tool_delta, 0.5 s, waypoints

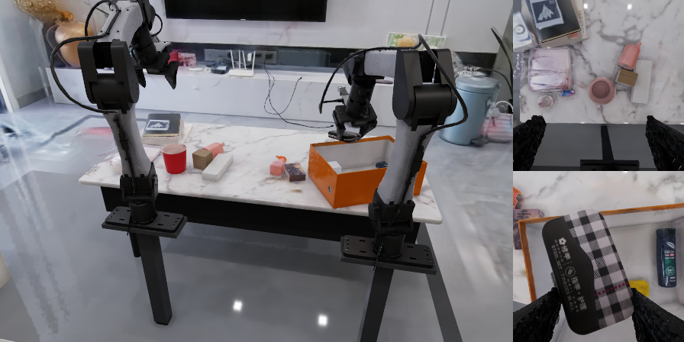R 273 428 982, 0 93 36, 99 -4 10, 63. L -291 297 1063, 8 90 43, 98 1 -20, 94. Camera 602, 0 49 87, 100 0 0

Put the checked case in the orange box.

R500523492509510490473 L500500500
